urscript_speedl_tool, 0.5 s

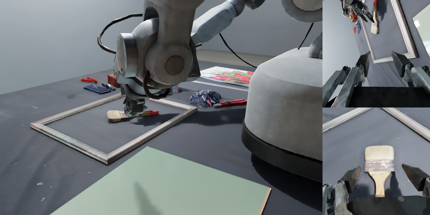R -129 343 907, -66 73 -21, -31 -1 95, 88. L -88 215 598, -30 53 79, 19 85 -49, 44. Camera 383, 0 36 93, 100 0 0

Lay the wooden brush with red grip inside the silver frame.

speedl(in_tool([0.004, -0.001, -0.230, 0.00, 0.00, 0.00]), a=5) # right
rq_move(33) # right
speedl(in_tool([0.000, 0.000, 0.000, 0.00, 0.00, 0.00]), a=5) # left
rq_move(142) # left
